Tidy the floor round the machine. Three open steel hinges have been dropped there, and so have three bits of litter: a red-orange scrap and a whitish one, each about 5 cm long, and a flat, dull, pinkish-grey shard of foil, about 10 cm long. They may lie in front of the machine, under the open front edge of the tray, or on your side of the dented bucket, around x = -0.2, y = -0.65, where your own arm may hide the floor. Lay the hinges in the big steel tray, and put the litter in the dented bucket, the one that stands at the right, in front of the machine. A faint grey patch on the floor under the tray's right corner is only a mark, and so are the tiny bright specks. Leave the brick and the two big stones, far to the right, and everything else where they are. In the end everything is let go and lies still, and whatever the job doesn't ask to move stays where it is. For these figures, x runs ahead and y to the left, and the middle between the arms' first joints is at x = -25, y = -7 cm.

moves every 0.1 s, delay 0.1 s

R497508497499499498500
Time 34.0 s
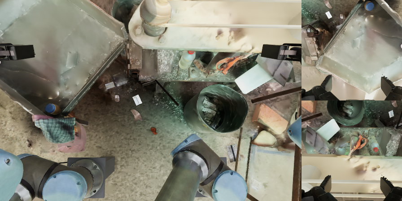C578 R586609306505587549400503504088 L422611307499587549400499499088

R494516494497497497500
R489531489495494494500
R486539486493492492500
R481553480492489489500
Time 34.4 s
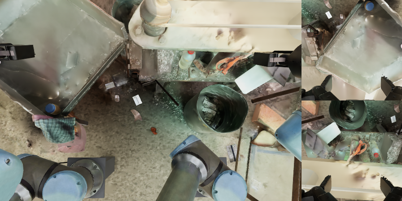C578 R583619303508589545401510497088 L422611307499587549400499499088

R478560477490488488500
R476566475489486487500
R476566475489486487500
R476567475489486487500
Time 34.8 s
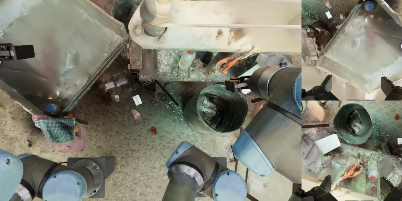C578 R576639295515592536404523482088 L422611307499587549400499499088

R476567474489486488500
R476567475489485489500
R476567474489485489500
R476567475489484489500
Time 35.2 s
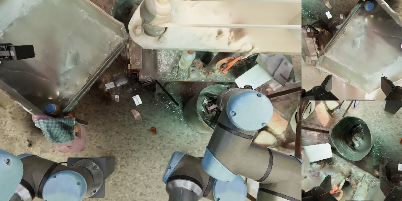C578 R567664285523593527414533461088 L422611307499587549400499499088

R476567476488485490500
R475567477487484491500
R474567477487484492500
R474567477487483492500
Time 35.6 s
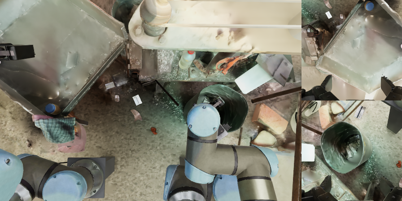C578 R557691275532593518431535437088 L422611307499587549400499499088

R474567477486483493500
R475561479487483494500
R476556481488484495500
R478552486490484496500
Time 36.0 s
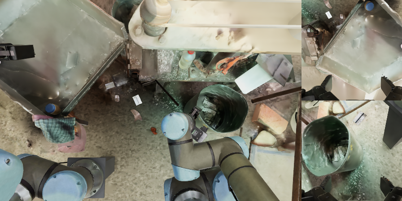C578 R548714268536593510449529419088 L422611307499587549400499499088

R478550488490485496500
R478549491491485497500
R478549493491485498500
R478551495492484499500
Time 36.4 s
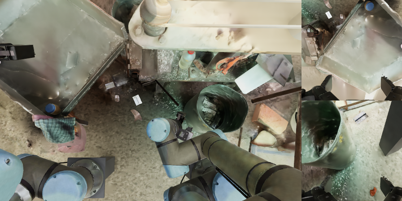C578 R540733264539592506467520408088 L422611307499587549400499499088

R478553495493483499500
R476556495493482499500
R476559495493482499500
R474564496494480499500
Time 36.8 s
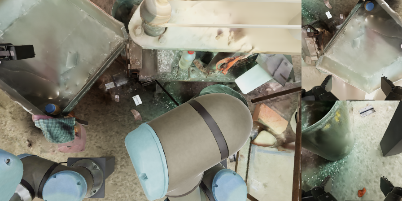C578 R533750262539592507485513402088 L422611307499587549400499499088

R474568497495479499500
R473570498495478499500
R473571500495478499500
R473571500496478499500
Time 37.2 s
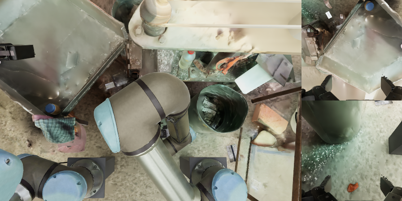C578 R522778262537592511515506401088 L422611307499587549400499499088

R473571500497478499500
R475570500497478499500
R478569501497479499500
R485561502497483499500
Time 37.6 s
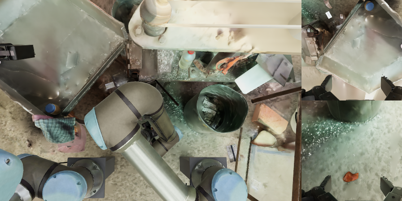C578 R513801262535592517539502408088 L422611307499587549400499499088

R490553502498487499500
R497537502499492500500
R501527501500496500500
R503512501
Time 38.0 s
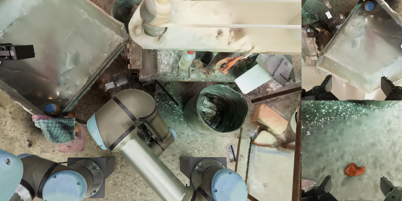C578 R510818263532592520553500415088 L422611307499587549400499499088

R501506500
hold
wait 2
R502506501
R505511503
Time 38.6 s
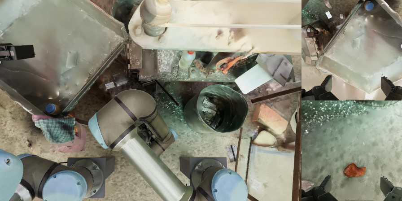C578 R510821263532592521553500415088 L422611307499587549400499499088

R508519505
R509522506
R509524506501500499500
R509522506
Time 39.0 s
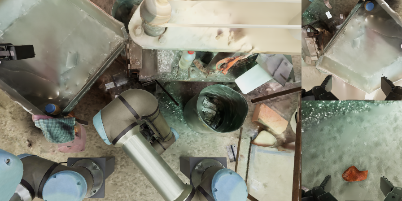C578 R513828265533592521553500415088 L422611307499587549400499499088

R507518505
R506515504
R504509502
R503506501
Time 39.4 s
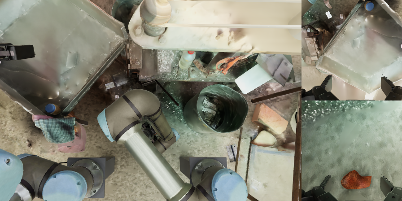C578 R515834266533592521553501415088 L422611307499587549400499499088

R501502500
hold
hold
hold
R500500500500500500460
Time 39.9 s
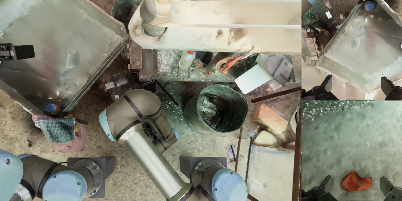C578 R515835266533592521553501415088 L422611307499587549400499499088

R500500500500500500460
R500500500500500500461
R500500500500500500478
R500500500500500500491
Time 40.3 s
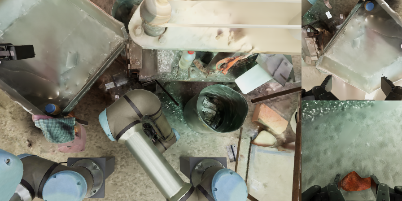C578 R515835266533592521553501415056 L422611307499587549400499499088

R500500500500500500491
R500500500500500500491
hold
R497492499
R495484497
R493467494499499499490
R494457492498499499490
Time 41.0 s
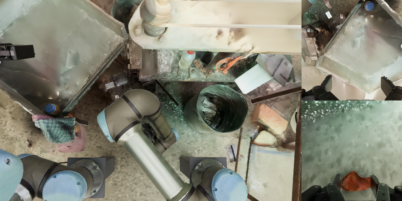C578 R514830265534592521553500415056 L422611307499587549400499499088

R502442489496498497490
R510436487494498495490
R519431485492497493490
R522430486491497493490
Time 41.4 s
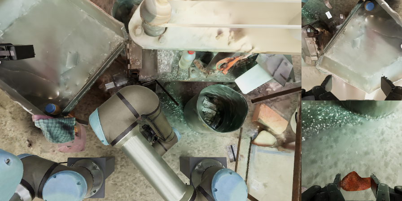C578 R517807260539591516555491417056 L422611307499587549400499499088

R526430486489497494490
R526430486488498495490
R528431485487499496490
R528432486487499497490
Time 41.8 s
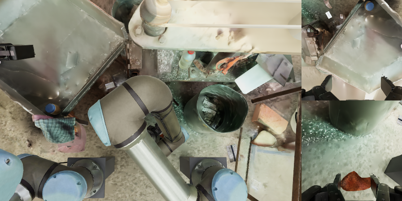C578 R526785256545589505556476421056 L422611307499587549400499499088

R529432488487498498490
R529433489487498499490
R530436490487498500490
R530439491487498501490
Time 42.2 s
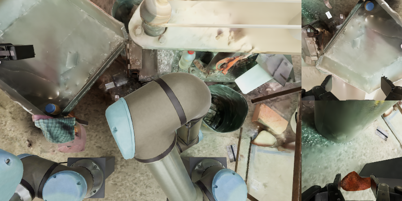C578 R537760251548587491557462427056 L422611307499587549400499499088

R531444494488496502490
R531447496489495503490
R534451501490493505490
R536452504490492506490
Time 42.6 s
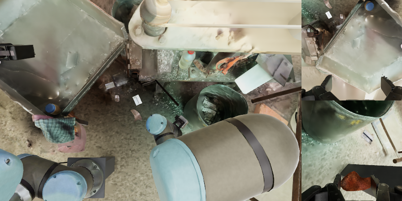C578 R550737249546586479563452439056 L422611307499587549400499499088

R538460511491490508490
R539467514491489509490
R540480521492487512490
R541488525493486513490
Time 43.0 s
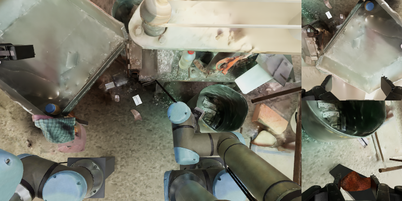C578 R563726253540588475574452452056 L422611307499587549400499499088

R544501531495484514490
R545508534497483515490
R547520535499481517490
R547526537501480518490
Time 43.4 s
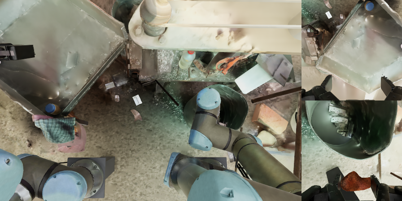C578 R581727267527593477591467475056 L422611307499587549400499499088

R544538535503478520490
R541544534504477521490
R533552528505478523490
R528555525505480523490
